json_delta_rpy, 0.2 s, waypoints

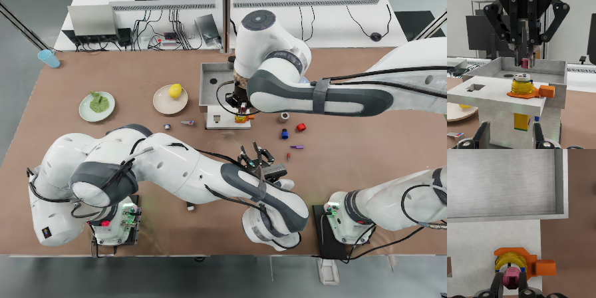R 337 -50 319, 1 1 -100, 0 -100 -1, 16. L 205 -72 270, 95 27 -17, 27 -96 0, 42. Camera -54 20 937, 35 1 -94, -1 -100 -1

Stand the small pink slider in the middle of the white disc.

{"right": {"position": {"x": -4.9, "y": 2.9, "z": -0.8}, "rotation": {"roll": 0.1, "pitch": 0.4, "yaw": 0.8}, "grip": 0.00}, "left": {"position": {"x": -0.1, "y": 0.2, "z": 0.0}}}
